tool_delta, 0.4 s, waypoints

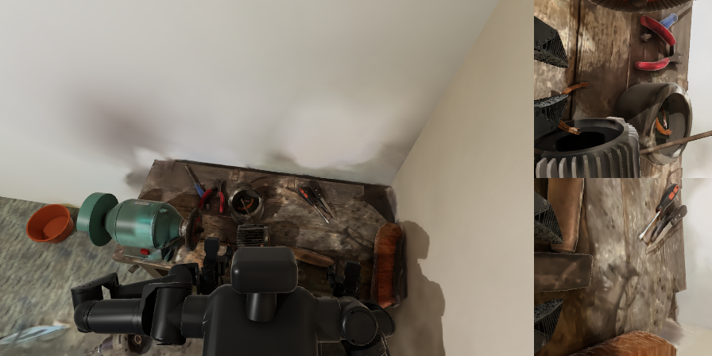R 273 1237 381, 16 69 70, 97 1 -23, 64. L -195 1238 467, 5 68 73, 100 0 -7, 33. Camera 1297, -1 84 54, 100 1 0

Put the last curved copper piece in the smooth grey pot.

R500500500500500500501 L499501559500497499501
